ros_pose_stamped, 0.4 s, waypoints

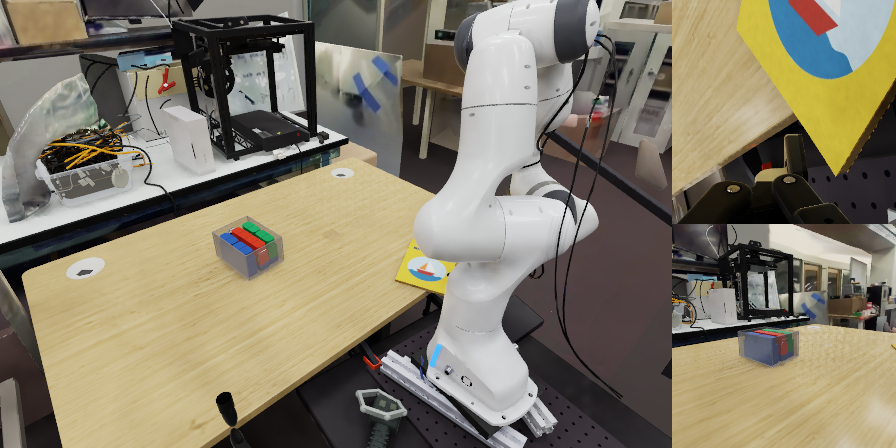R 147 -152 26, 40 73 -55, -28 -48 -83, 48. Camera -309 514 693, 70 -46 -55, -55 -84 0
pose: {position: {x: 0.1474, y: -0.1518, z: 0.0260}, orientation: {x: -0.853, y: 0.223, z: -0.112, w: 0.459}}
gripper: {position: 0.0481}

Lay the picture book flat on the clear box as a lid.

pose: {position: {x: 0.1416, y: -0.1489, z: 0.0037}, orientation: {x: -0.861, y: 0.214, z: -0.109, w: 0.448}}
gripper: {position: 0.0480}
